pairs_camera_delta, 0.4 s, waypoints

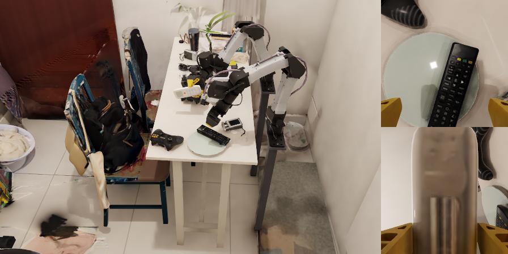R 7 -182 1814, -46 67 -58, 29 73 62, 54. L 100 -37 1675, -43 61 67, 38 -55 74, 80. Camera 1203, -1 -76 -65

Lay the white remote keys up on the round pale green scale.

R: position x=+0 y=+0 z=+0 grip=-23 | L: position x=-23 y=-25 z=+21 rotation rx=+27.1 ry=-14.1 rz=-7.3 grip=+2
